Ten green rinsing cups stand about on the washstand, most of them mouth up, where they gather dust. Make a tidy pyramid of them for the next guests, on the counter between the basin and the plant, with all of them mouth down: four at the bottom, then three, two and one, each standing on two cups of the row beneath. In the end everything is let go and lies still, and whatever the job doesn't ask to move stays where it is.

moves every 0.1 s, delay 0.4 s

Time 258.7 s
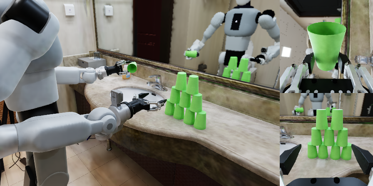C522 R521581442569498572572501431102e402565329 L502574549598481509482402488048e340579510

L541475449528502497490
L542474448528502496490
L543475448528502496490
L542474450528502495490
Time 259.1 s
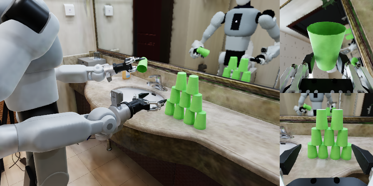C522 R521581442569498572572501431102e402565329 L518563527597478494478416451048e353578514

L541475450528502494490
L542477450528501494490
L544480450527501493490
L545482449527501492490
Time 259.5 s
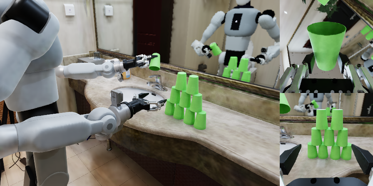C522 R521581442569498572572501431102e402565329 L535553506595476482471445422048e370576517

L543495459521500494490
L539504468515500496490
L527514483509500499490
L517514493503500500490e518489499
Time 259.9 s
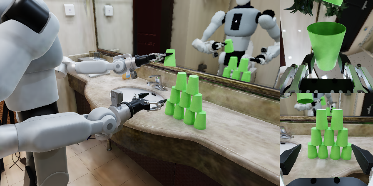C522 R521581442569498572572501431102e402565329 L552543484592476471466484407048e388571517

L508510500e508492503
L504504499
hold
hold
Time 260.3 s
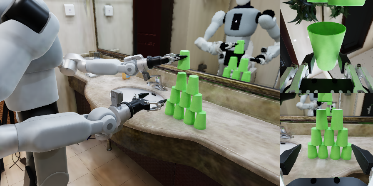C522 R521581442569498572572501431102e402565329 L563545475591476467466498406048e402566514

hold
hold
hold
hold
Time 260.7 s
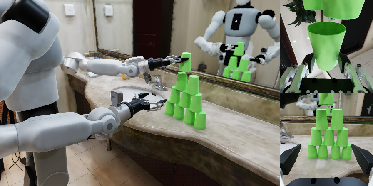C522 R521581442569498572572501431102e402565329 L564546475591476467466499406048e404565514

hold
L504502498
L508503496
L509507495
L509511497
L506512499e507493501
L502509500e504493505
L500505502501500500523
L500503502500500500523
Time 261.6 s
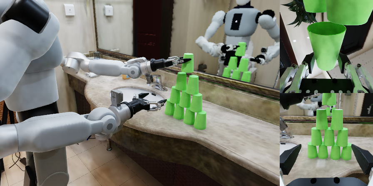C522 R521581442569498572572501431102e402565329 L567548473591476467466498406048e406564512

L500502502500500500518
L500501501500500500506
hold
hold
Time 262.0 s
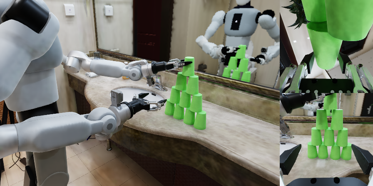C522 R521581442569498572572501431102e402565329 L568551473591476467466499406065e408563512

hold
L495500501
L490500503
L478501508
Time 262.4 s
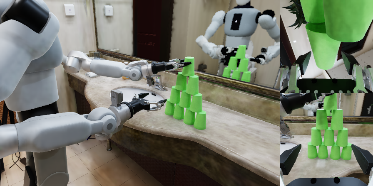C522 R521581442569498572572501431102e402565329 L568551473591476467466499406071e407563513

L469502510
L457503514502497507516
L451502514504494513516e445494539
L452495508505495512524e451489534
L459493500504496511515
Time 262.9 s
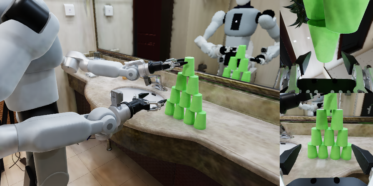C522 R521581442569498572572501431102e402565329 L560551477591476467466499406071e399563518

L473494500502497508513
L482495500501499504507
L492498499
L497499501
